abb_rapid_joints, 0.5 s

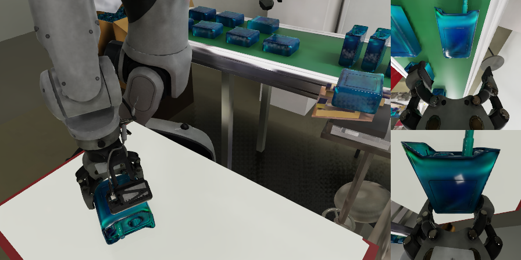R joints -99 37 31 -98 63 -5 26, 136 -613 45, 0 1 -100, -70 -71 0, 102. L joints 115 52 -66 -108 151 18 23, 292 482 111, 0 0 -100, 32 95 0, 120. Camera 437 -924 501, -29 74 -61, 94 33 -5
T_ROB_R: MoveAbsJ [-99.1,37.3,31.0,-98.5,63.4,-5.1,26.3], vmax, fine, tool0;
T_ROB_R: g_MoveTo 101.7;
T_ROB_L: MoveAbsJ [114.6,52.4,-65.8,-107.5,150.9,17.6,22.9], vmax, fine, tool0;
T_ROB_L: g_MoveTo 119.8;

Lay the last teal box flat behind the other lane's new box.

T_ROB_R: MoveAbsJ [-95.5,44.7,27.9,-101.6,65.2,-7.5,29.8], vmax, fine, tool0;
T_ROB_R: g_MoveTo 61.1;
T_ROB_L: g_MoveTo 120.6;
